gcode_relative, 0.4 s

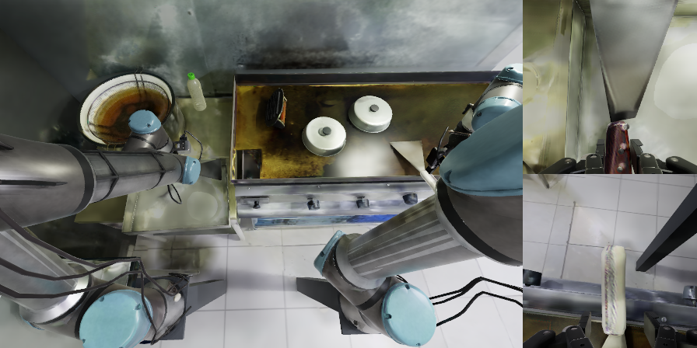R 380 -581 271, -29 -1 -96, -12 99 3, 59. L 479 332 108, -1 4 -100, -99 -10 0, 30. Camera 89 2 922, 40 -1 -91, -2 -100 0

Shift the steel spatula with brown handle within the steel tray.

T1 G91 G1 X-2.4 Y-1.0 Z-7.4 A0.0 B0.0 C0.0 S58.2
T2 G91 G1 X0.2 Y1.0 Z-8.2 A-0.5 B-0.1 C0.7 S0.5
